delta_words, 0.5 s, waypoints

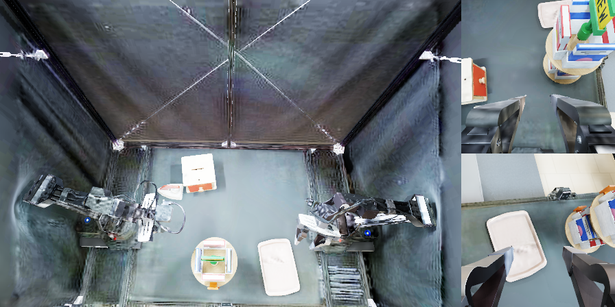R 271 938 118, -38 79 -48, -92 -30 24, 51. L -202 935 188, 51 86 -1, -2 0 -100, 31. Camera 1256, 2 90 44, 100 -2 0

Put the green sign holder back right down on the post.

R right 0 tipaway 0 open 1 L left 27 down 25 away 24 tipleft 4 open 1
